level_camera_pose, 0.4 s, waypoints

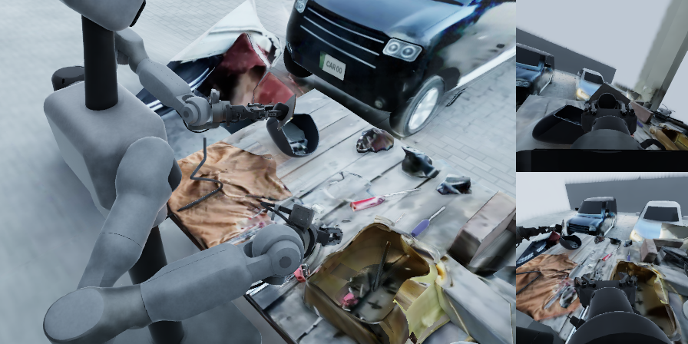R 157 790 694, 39 57 72, 88 -1 -47, 89. L 75 777 1186, 98 6 17, 18 -32 -93, 58. Camera 1029, 0 66 75, 100 0 0
R539697424539557572588499453089 L519694547598506517518468407058

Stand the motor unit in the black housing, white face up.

R539691456520542589598499479089 L519694547598505517518468407041
